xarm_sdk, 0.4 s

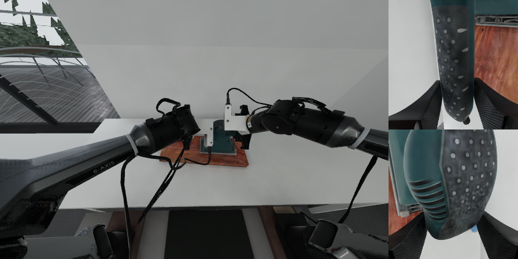R 348 -138 186, 57 6 -82, 82 -4 57, 61. L 354 73 191, 66 -1 -75, -75 0 -66, 37. Camera 32 55 526, 68 -3 -73, -2 -100 2
right.set_servo_cartesian([347.6, -138.2, 186.3, 145.3, -4.4, 90.0])
right.set_gripper_position(566)
left.set_servo_cartesian([353.9, 72.8, 190.6, -138.8, -0.4, -90.1])
left.set_gripper_position(340)

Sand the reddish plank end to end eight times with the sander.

right.set_servo_cartesian([349.9, -83.2, 177.8, 147.8, -3.3, 87.5])
right.set_gripper_position(224)
left.set_servo_cartesian([357.8, 140.2, 189.1, -138.8, 0.7, -90.2])
left.set_gripper_position(0)
